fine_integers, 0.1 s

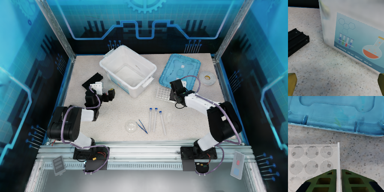R 351 -207 67, 57 -8 -82, -22 -97 -6, 3. L 380 260 90, 90 -18 -39, -13 -98 13, 93. Camera -165 2 959, 50 0 -87, 0 -100 0
35060,-20650,6704,29655,-3518,9373,252,38025,25977,9021,24727,-594,16196,9300

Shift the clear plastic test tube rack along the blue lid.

35213,-21410,5171,28932,-3927,9819,49,38036,25977,9044,24720,-595,16205,9300
